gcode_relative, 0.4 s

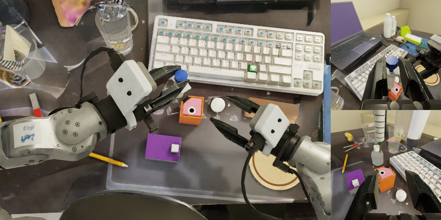R 254 -80 119, 43 87 -24, 90 -44 3, 41. L 269 3 226, 64 -74 -20, -76 -66 2, 19. Camera 100 0 729, 23 3 -97, 14 -99 0

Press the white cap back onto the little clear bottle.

T1 G91 G1 X8.7 Y-9.9 Z-20.3 A-8.2 B4.2 C1.3 S41.8
T2 G91 G1 X19.3 Y50.6 Z9.4 A-1.5 B1.1 C9.1 S0.0
